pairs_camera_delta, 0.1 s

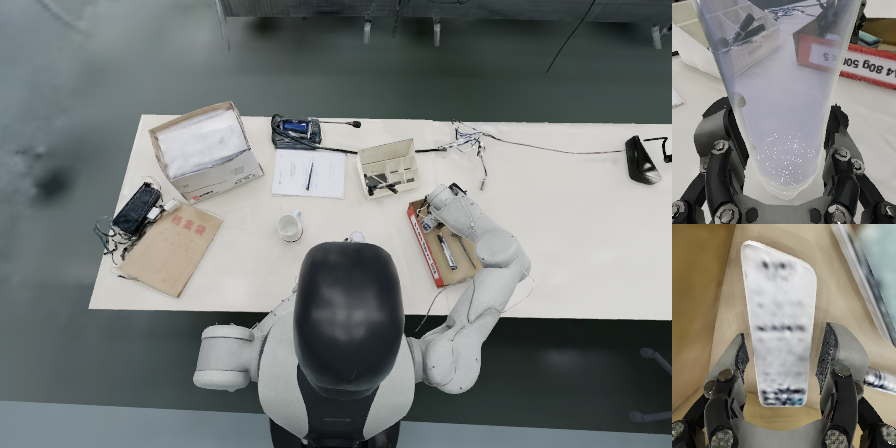R 396 -25 1329, 17 18 97, 65 72 -25, 62. L 80 82 1208, 70 -66 27, 71 67 -23, 62. Camera 1277, 0 -31 -95

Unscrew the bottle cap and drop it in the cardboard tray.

R: position x=-1 y=-3 z=-12 rotation rx=-0.2 ry=+0.0 rz=+0.0 grip=+2 | L: position x=-45 y=-28 z=+7 rotation rx=+0.4 ry=-1.7 rz=-5.2 grip=-40
